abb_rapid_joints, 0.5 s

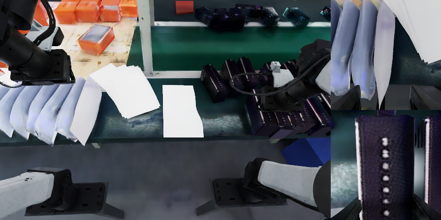R joints -25 68 49 -53 -7 -19, 230 -348 107, 32 -3 -95, -10 -100 -1, 46. L joints -7 65 74 -75 -4 -9, 239 244 233, 42 3 -91, 5 -100 0, 50. Camera -83 -3 549, 57 -4 -82, -4 -100 2
T_ROB_R: MoveAbsJ [-25.3,67.8,48.8,-53.3,-6.5,-18.6], vmax, fine, tool0;
T_ROB_R: g_MoveTo 46.3;
T_ROB_L: MoveAbsJ [-6.8,64.8,74.1,-75.0,-4.2,-8.7], vmax, fine, tool0;
T_ROB_L: g_MoveTo 49.5;

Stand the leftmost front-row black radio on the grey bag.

T_ROB_R: MoveAbsJ [-18.8,64.1,46.9,-54.5,-4.3,-12.6], vmax, fine, tool0;
T_ROB_R: g_MoveTo 0.0;
T_ROB_L: g_MoveTo 50.1;
